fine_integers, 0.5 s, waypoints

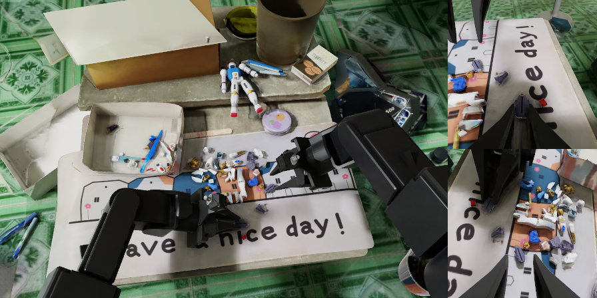R 566 -52 56, -10 67 -74, 94 30 15, 28. L 490 36 14, 4 -87 -49, -100 -4 0, 16. Camera 250 55 787, 47 0 -88, 0 -100 0
56624,-5199,5593,-14416,-20949,-7282,2823,48989,3580,1445,16188,-15487,9403,1623

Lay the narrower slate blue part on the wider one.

57174,-5019,4168,-14225,-21511,-6891,2924,48990,3561,1462,16178,-15514,9394,1175
